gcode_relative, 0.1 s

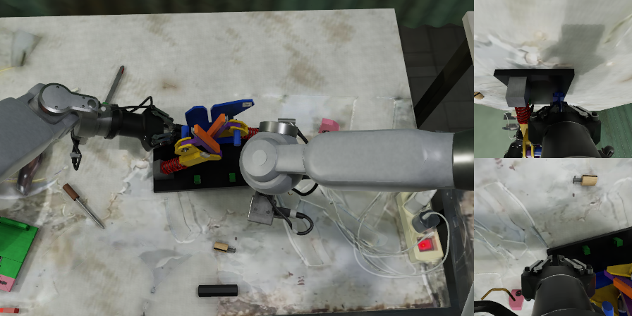R 443 -88 23, 26 -6 -96, 24 97 1, 12. L 536 57 36, 1 -87 -50, 100 2 -1, 5. Camera 119 -7 996, 35 -2 -94, -5 -100 0

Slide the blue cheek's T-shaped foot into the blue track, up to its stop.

T1 G91 G1 X0.0 Y0.0 Z0.0 A0.0 B0.0 C0.0 S12.2
T2 G91 G1 X-0.1 Y-0.9 Z0.0 A0.0 B0.0 C0.0 S0.0
